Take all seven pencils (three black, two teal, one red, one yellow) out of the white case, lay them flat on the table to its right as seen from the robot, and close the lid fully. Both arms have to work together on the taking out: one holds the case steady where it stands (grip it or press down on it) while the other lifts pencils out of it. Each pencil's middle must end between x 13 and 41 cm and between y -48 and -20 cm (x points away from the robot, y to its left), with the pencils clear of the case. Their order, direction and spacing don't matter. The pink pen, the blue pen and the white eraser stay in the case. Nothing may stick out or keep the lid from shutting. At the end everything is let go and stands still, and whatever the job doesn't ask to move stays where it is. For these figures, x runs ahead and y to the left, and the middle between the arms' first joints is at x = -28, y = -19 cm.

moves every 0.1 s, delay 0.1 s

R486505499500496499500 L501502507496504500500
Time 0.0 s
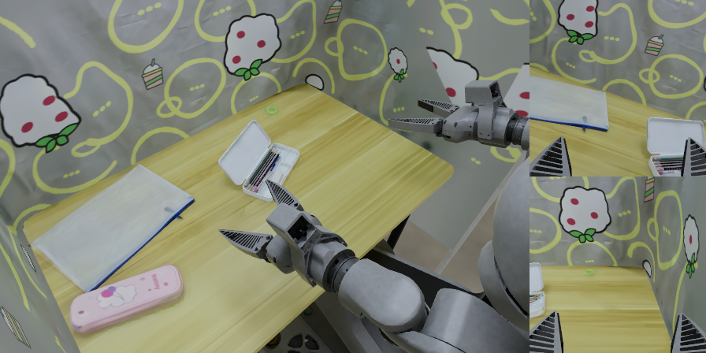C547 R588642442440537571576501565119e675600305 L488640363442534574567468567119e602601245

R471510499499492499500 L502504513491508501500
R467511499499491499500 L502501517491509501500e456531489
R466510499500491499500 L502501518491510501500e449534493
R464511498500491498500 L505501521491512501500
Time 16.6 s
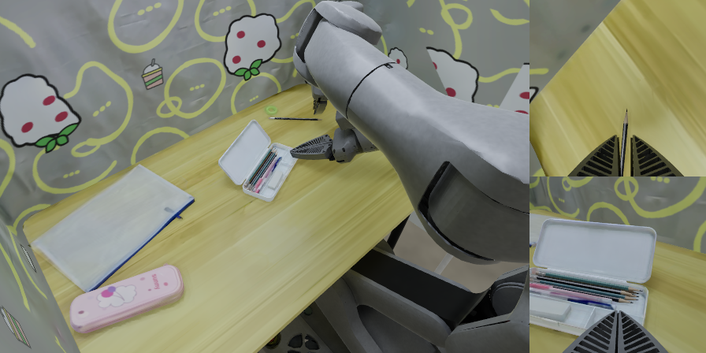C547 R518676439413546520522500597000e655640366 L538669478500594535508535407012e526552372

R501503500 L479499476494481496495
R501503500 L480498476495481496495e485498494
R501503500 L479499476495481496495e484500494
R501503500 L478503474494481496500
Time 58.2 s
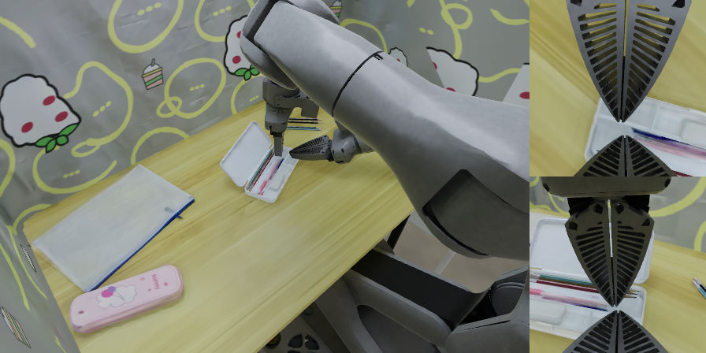C547 R518676439414546520522500597000e654640366 L509677440500600503483503401000e512545365

R502503500 L490485506501481499500
R502503499 L495493504501463499500
R502503499 L495498500500455499514
R502503499 L497499499499455499512
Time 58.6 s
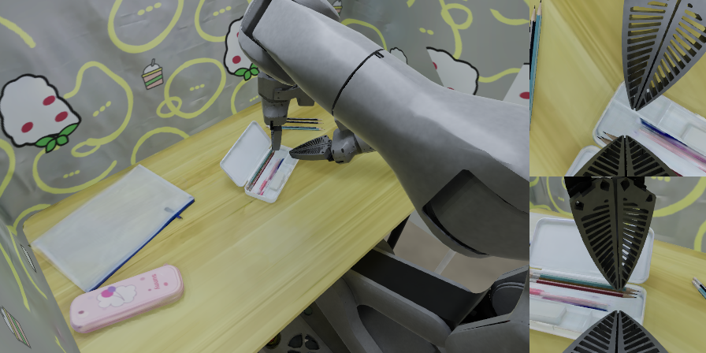C547 R518676439414546520522500597000e654640366 L507673441502600504517504402002e511543364

R502503500 L497500499499455499507
R502503500 L497501499499455500500
R502503499 L497501497498455499500
R502503499 L498502496498455499500
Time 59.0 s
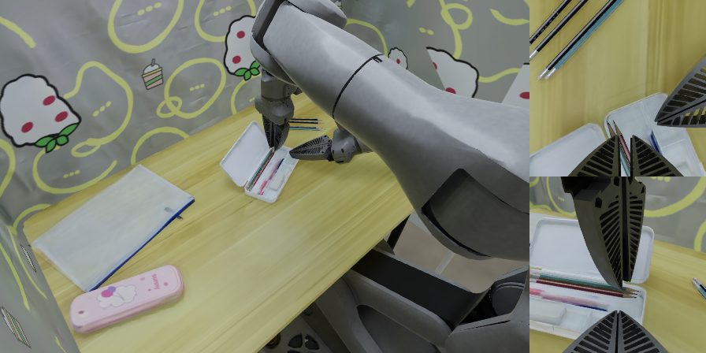C547 R518676439414546520522500597000e654640366 L506672442501600505572502431011e514545366

R502503499 L498503496499473500500e504515504
R502503499 L500505494498491500500e499508501
R502503500 L498503497
R502503500 L497501499
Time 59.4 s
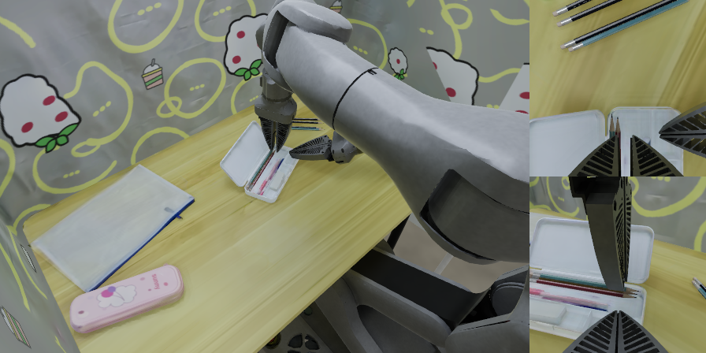C547 R518676439414546520522500597000e654640366 L507673441501600504590500457011e516550367

R502503499 L498499500
R502503499 L498499500
R502503499 L498499500
R502503500
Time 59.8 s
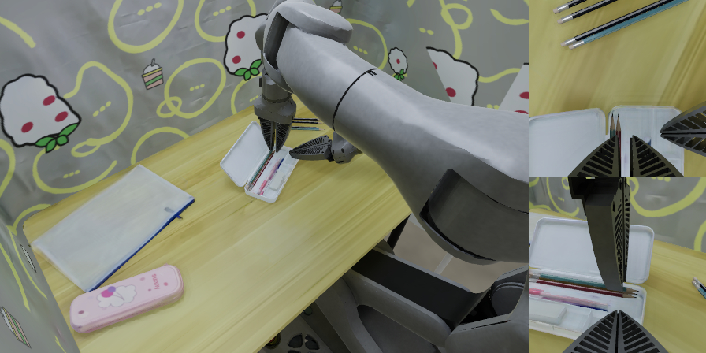C547 R518676439414546520522500597000e654640366 L506673441501600504590500457011e516550367

R502503499
R502503499
R502503499
R502503499
R502503500
R502503499 L500500500500519501500
R502503499 L500500500500537501500
R502503499 L501497503501545501500
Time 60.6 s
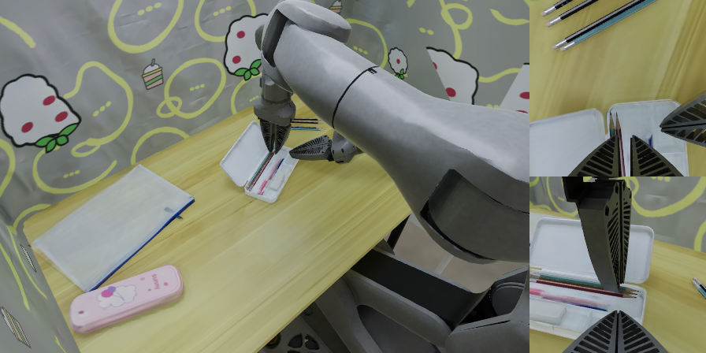C547 R518676439414546520522500597000e654640366 L506674440500600503582501443011e515549367

R502503499 L500495503502546501500
R502503500 L501496502501546501495
R501503499 L501497501500545501495
R502503499 L502498501500545501495e491501495
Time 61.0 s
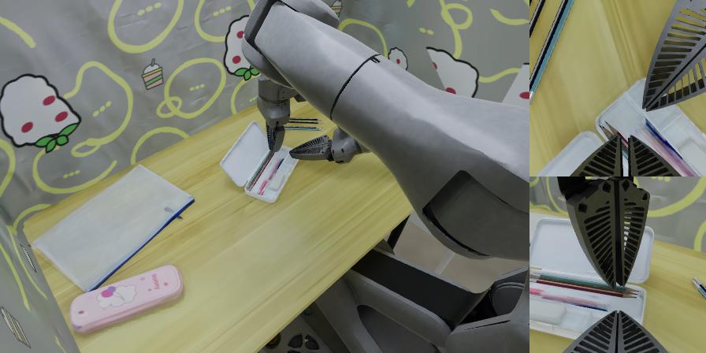C547 R518676439414546520522500597000e654640366 L506674441500600503530503405004e511545364

R502503499 L501498501501545501500e492505496
R502503499 L500505500498526500500
R502503499 L500510500495508500500
R502503499 L501510502496501500500
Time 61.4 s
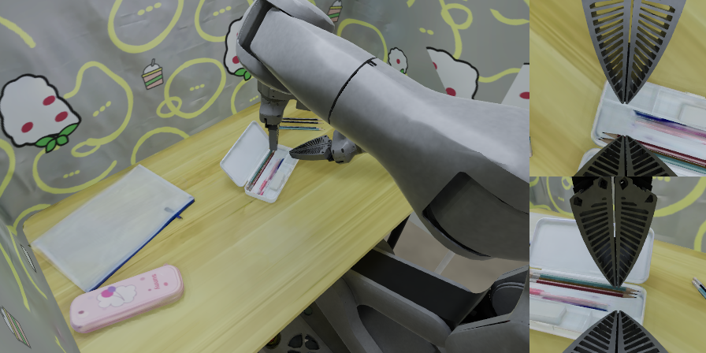C547 R518676439414546520522500597000e654640366 L505674441499600502484502401000e510547364

R502503499 L503509502
R502503499 L500506501
R502503499 L498503501
R502503499 L498503501
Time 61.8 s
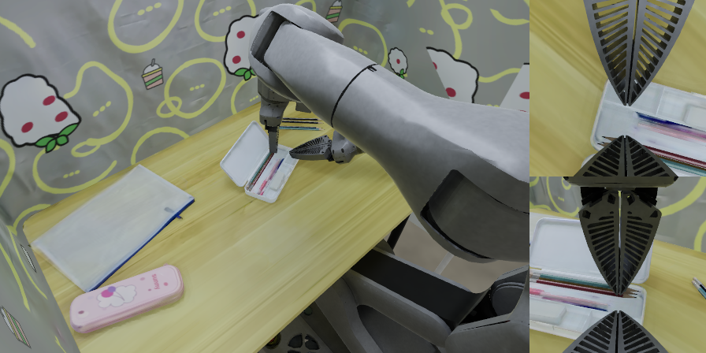C547 R518676439414546520522500597000e654640366 L505676442499600499483499401000e514552367

R502503499 L500503501e507499503
R501503499 L500503500e507498503
R501503499 L500502501
R502503499 L503501500
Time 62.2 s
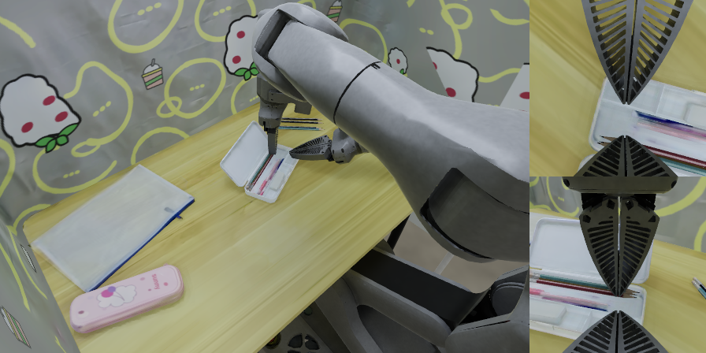C547 R518676439414546520522500597000e654640366 L505678442499600499483499401000e516552368

R502503499 L505501499
R502503499 L507500498
R502503499 L507500497
R502503499 L508501496
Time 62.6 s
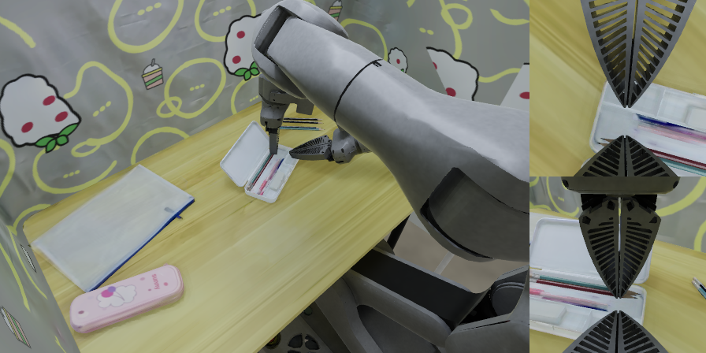C547 R518676439414546520522500597000e654640366 L506678441499600499483499402000e516551368

R502503499 L507501496
R502503499 L504498499e504492501
R502503499 L502497500e506493502
R502503499 L503494503
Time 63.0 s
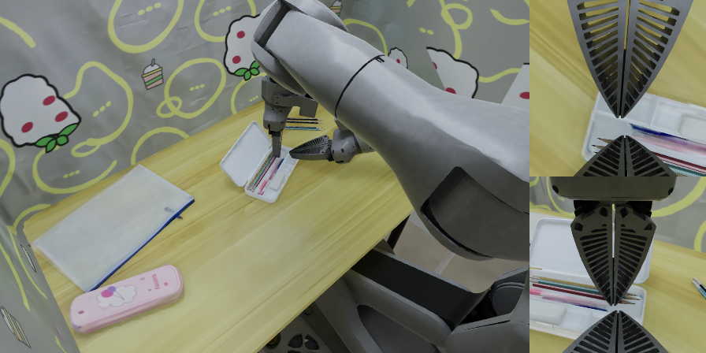C547 R518676439414546520522500597000e654640366 L508678440499600499483498401000e516549367

R502503499 L502495503
R502503499 L498490503503500499500
R502503499 L493484504505500498500
R502503499 L492487502504481498500
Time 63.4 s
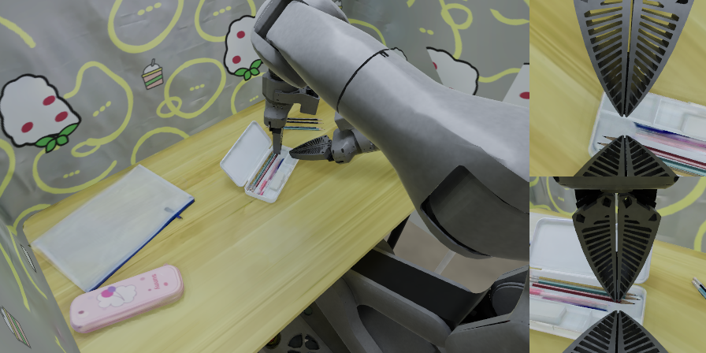C547 R518676439414546520522500597000e654640366 L508676441499600501482501402000e516546367

R502503499 L496494500502462498500
R502503499 L498498499500454498500
R502503499 L498499499499454498500
R502503499 L499501499499455498500
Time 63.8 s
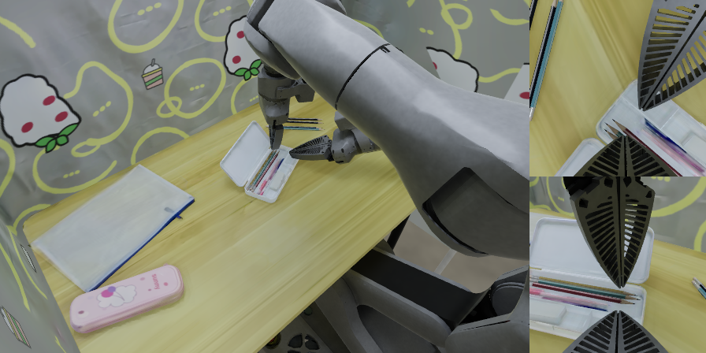C547 R518676439414546520522500597000e654640366 L506673441501600504532503405000e514542365

R502503499 L499502498499455499500
R502503499 L499503497499455499500
R502503499 L500504496499454498500e505520506
R502503499 L499504495499473498500e501515503
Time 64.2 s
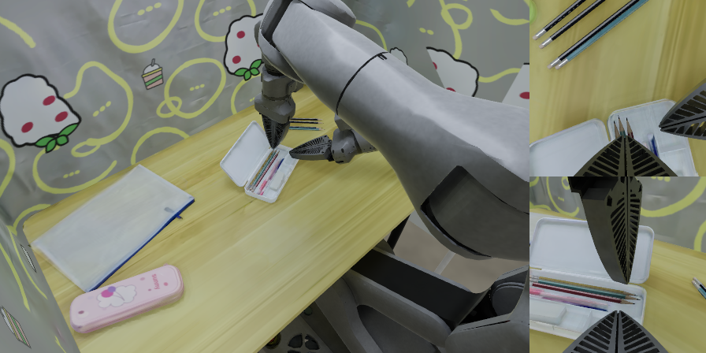C547 R518676439414546520522500597000e654640366 L506672443501600505582503443000e517545367

R502503499 L499508491497491499500
R502503499 L501503498
R502503499 Le498501499
R502503499
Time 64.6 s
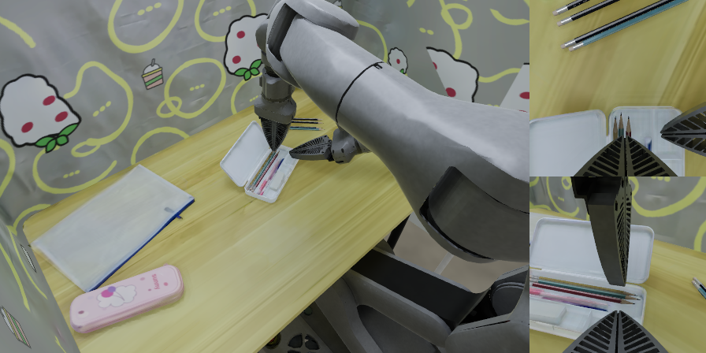C547 R518676439414546520522500597000e654640366 L506673441501600504590501456000e518549368

R502503499 L499502497
R502503499
R502503499
R502503499
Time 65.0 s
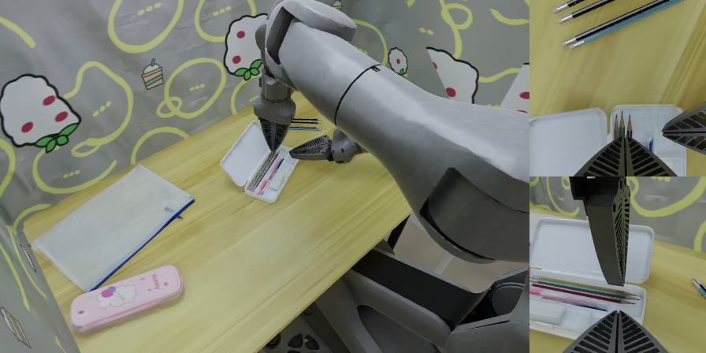C547 R518676439414546520522500597000e654640366 L506673441501600503590501456000e517549368

R501503499
R501503499
R502503499
R502503499
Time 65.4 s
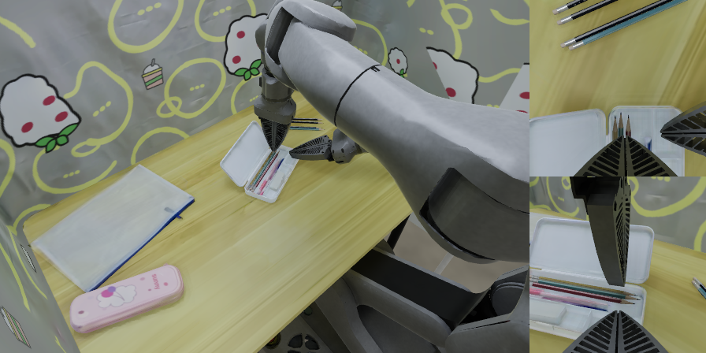C547 R518676439414546520522500597000e654640366 L506673441501600503590501457000e517549368

R502503499
R502503499
R501503499 L499507502
R501503499 L497515504
R502503499 L498514504
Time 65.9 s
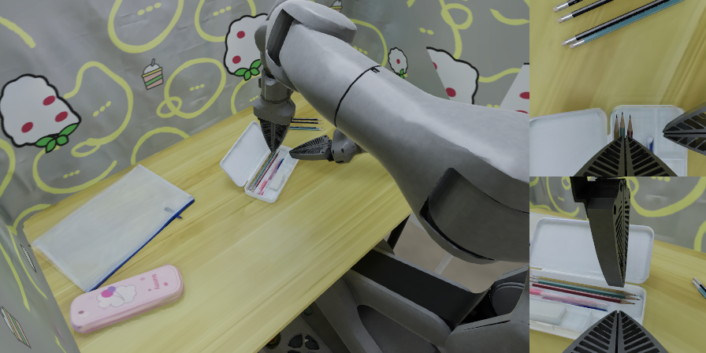C547 R518676439414546520522500597000e654640366 L505675441501600503590501457000e518550368

R502503499 L501509503
R502503499 L501505502
R502503499 L500504502
R501503499 L500504502
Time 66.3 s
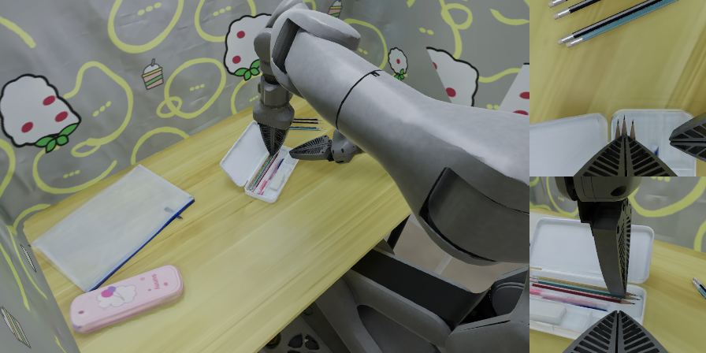C547 R518676439414546520522500597000e654640366 L505678442501600503590500457000e519553369

R501503499 L500504501
R502503499 L503502500
R502503499 L505502499
R502503499 L508501497
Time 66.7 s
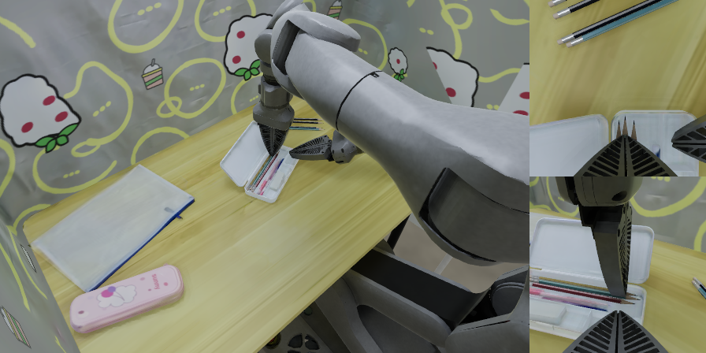C547 R518676439414546520522500597000e654640366 L505679442500600504590501457000e519554369

R502503499 L510501496
R502503499 L509500497
R502503499 L506500498e504493501
R502503499 L505499498e505492501
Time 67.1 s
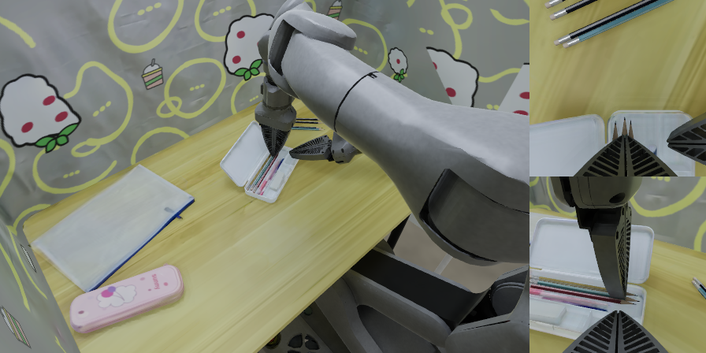C547 R518676439414546520522500597000e654640366 L506679441500600504590502456000e518553369

R501503499 L503497500
R501503499 L503494501
R502503499 L504490502
R502503499 L504486500501500499517
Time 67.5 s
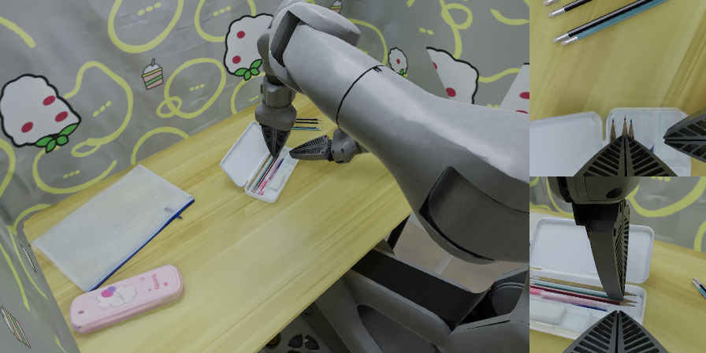C547 R518676439414546520522500597000e654640366 L507678441500600503590501457000e519551369

R502503499 L503484498501500499517
R502503499 L500489498500500500513e499487498
R502503499 L500495500e504493500
R501503499 L502496504
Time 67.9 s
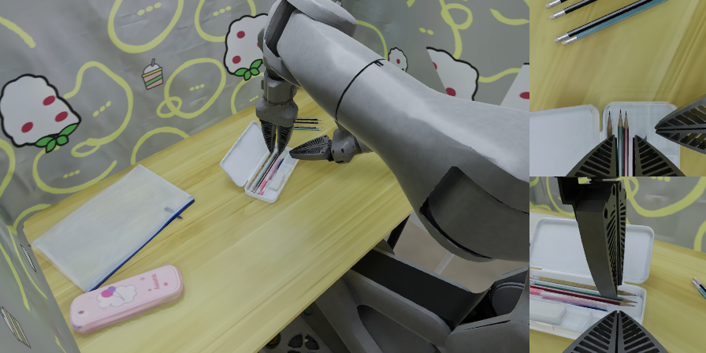C547 R518676439414546520522500597000e654640366 L507674439501600503590501456016e517547368

R501503499 L503497504
R502503499 L502498503
R502503499 L501498503
R502503499 L501499502
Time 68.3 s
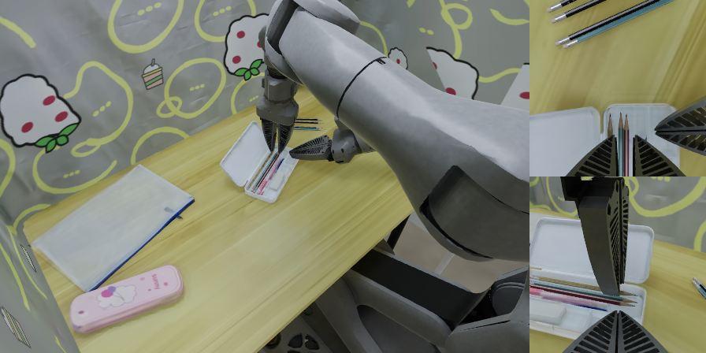C547 R518676439414546520522500597000e654640366 L507673440501600503590501456016e518547368

R502503499
R501503499
R501503499
R502503499
R502503499
R502503499
R501503499 L501508503
R501503499 L501515506501499500500
R502503499 L502515503
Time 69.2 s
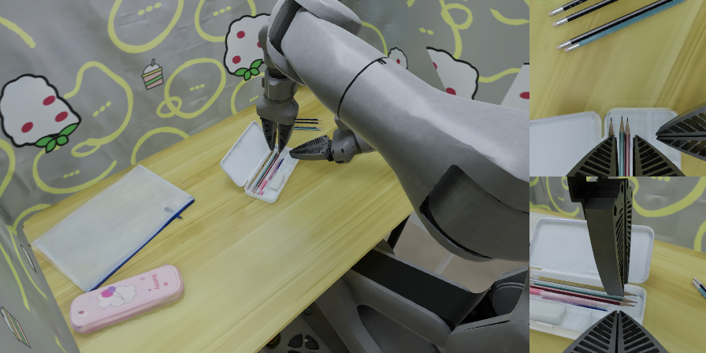C547 R518676439414546520522500597000e654640366 L508674441501600504590501457016e519548369

R502503499 L500511500
R502503499 L500507500
R501503499 L500506499
R501503499 L499505499
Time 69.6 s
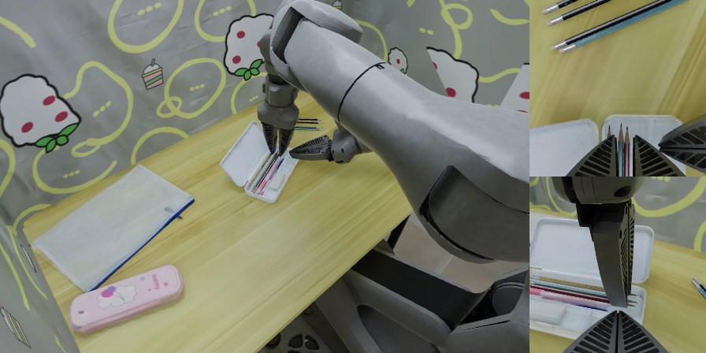C547 R518676439414546520522500597000e654640366 L508678442501600505590501457016e520551370

R502503499 L500505499e506502502
R502503499 L499504499
R501503499 L501501502
R501503499 L501501501500500500495
